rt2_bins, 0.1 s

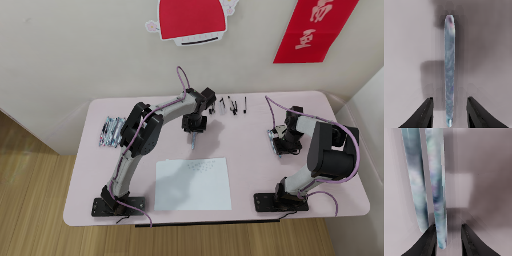R 214 -366 14, -4 -3 -100, 11 -99 3, 22. L 313 13 40, 0 1 -100, -12 -99 -1, 30. Camera -160 25 934, 48 0 -88, -2 -100 -1

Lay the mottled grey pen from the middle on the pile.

0 128 128 128 128 128 128 194 128 128 124 128 128 128 169
